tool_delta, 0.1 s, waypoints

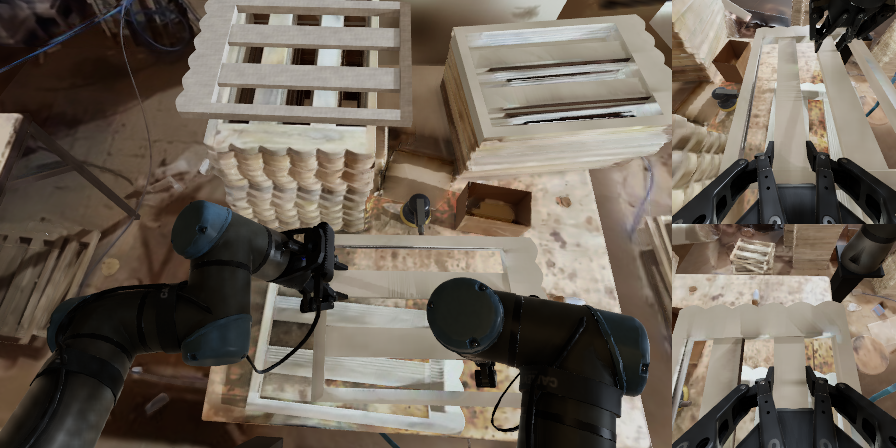R 239 681 77, 40 92 -1, -2 0 -100, 50. L -7 682 187, 58 81 -1, -2 0 -100, 50. Camera 829, -2 91 41, 100 2 0

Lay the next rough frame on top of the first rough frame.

R478509501499500502460 L481505499502500498460
